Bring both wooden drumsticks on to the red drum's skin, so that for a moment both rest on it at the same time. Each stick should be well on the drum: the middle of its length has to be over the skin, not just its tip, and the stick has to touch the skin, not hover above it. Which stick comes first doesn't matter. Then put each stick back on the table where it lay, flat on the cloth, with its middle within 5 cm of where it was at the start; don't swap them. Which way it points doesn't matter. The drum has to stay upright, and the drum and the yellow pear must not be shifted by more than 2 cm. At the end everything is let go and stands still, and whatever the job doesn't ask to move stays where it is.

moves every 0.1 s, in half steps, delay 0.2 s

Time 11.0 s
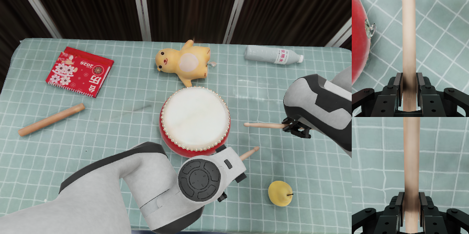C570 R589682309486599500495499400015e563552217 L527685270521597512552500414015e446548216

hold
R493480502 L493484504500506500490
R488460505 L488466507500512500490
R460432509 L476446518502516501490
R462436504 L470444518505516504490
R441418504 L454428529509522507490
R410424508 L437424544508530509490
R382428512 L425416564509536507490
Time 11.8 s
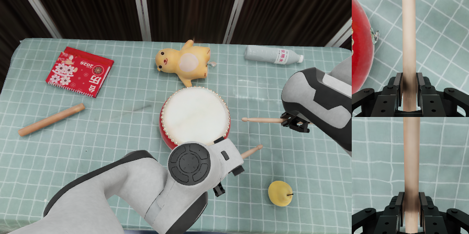C570 R584675312487599501496500400015e562551215 L525678273525597507544496410015e446546209

R358444517 L414422583509540505490
R347460518498498501490 L411434593505540504490
R346470520 L412452595504540501490
R353476520 L416466597500540500490
R358482524 L417482599499540502490
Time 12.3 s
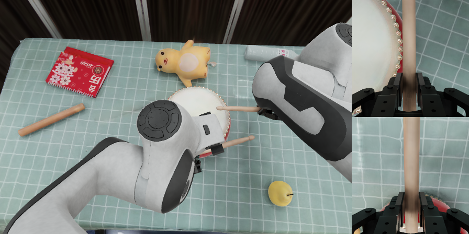C570 R562667318486599502497501400015e557550212 L512667287524597506524500403015e446545199

R361490529 L420496604498538501490
R384512527 L437520588498530499490
R405530525 L454538572496524499490
R445546518 L477550543496516499490
R475552516 L495550524498510499490
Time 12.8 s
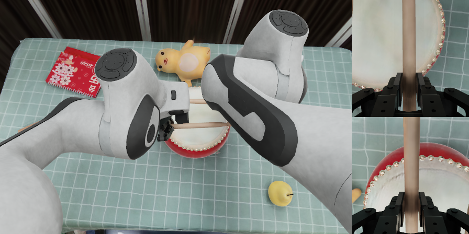C570 R532665323486599501498501400015e551551215 L494665306524597501501501400015e440546210

R497546512 L506540514501506498490
R504536509 L509528511
R504518507 L508514509
R503504505 L506506508
R503498505 L505500510
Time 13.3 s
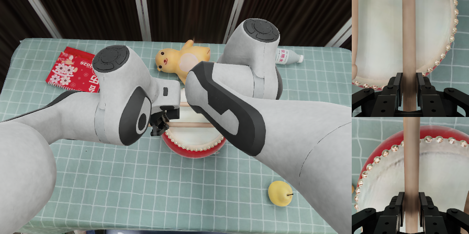C570 R528673324486599499497499400015e549554220 L493673308525597497498498400015e437548220

R503494505 L504498509
R503496503 L504498507
R503496503 L504498507
R504502501 L505504506
R504508501 L506510502
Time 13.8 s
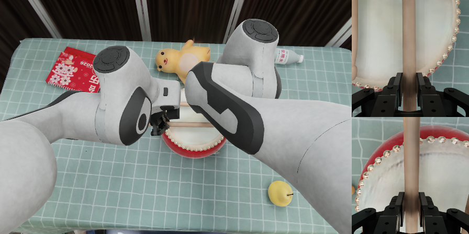C570 R528674324486599500497499400015e549555221 L493673309525597498497499400015e436548221

R502510499 L504512499
R502512499 L502512499
R502512499500500500526 L501512498499498502526
R503512497500500500526 L501510498499498502526
R503510497500500500525 L501508498499498502525
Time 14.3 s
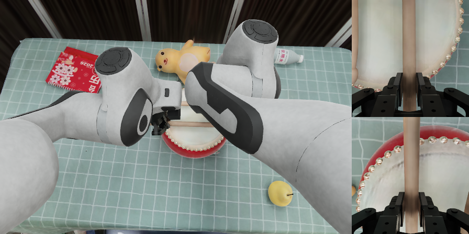C570 R528675325486599500497500400015e549555221 L494674309525597499496500400015e436548222

R503508497500500500516 L501506498499496502517
R503506497500500500507 L501504498499496502509
R503504497
R503504497
R503502497
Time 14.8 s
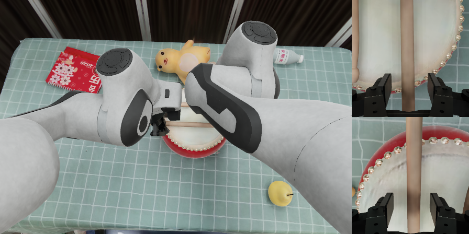C570 R528675325486599500497500400041e549555222 L493675309525597499495500400041e436549223

R501502496
hold
hold
hold
hold
